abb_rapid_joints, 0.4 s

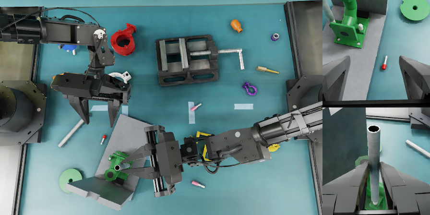R joints 19 21 22 18 -27 -14, -158 96 148, -16 95 -26, 99 16 0, 12. L joints 19 7 28 -43 85 132, -50 168 132, -76 11 -64, 14 99 1, 57. Camera -142 2 673, 23 2 -97, -1 -100 -2
T_ROB_R: MoveAbsJ [18.5,21.2,21.6,18.1,-27.2,-13.8], vmax, fine, tool0;
T_ROB_R: g_MoveTo 11.5;
T_ROB_L: MoveAbsJ [19.2,7.0,28.2,-42.8,84.9,132.1], vmax, fine, tool0;
T_ROB_L: g_MoveTo 57.1;

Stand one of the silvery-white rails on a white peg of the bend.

T_ROB_R: MoveAbsJ [18.5,22.0,21.9,17.4,-28.7,-13.1], vmax, fine, tool0;
T_ROB_R: g_MoveTo 0.0;
T_ROB_L: g_MoveTo 58.0;
